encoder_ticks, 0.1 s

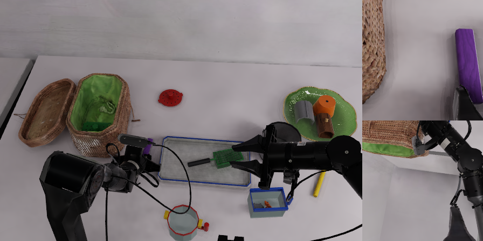R joints 21 66 -55 62 54 90, 212 -44 291, 23 86 -46, -97 16 -17, 34. L joints -15 100 -29 -12 -28 6, 367 209 25, 75 -12 -65, -16 -99 0, 25. Camera -217 56 957, 62 4 -78, 6 -100 0
2282,2801,1427,2752,2664,3069,34,1880,3189,1719,1910,1735,2111,25

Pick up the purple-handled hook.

2282,2801,1427,2752,2664,3069,34,1886,3220,1700,1928,1714,2096,24
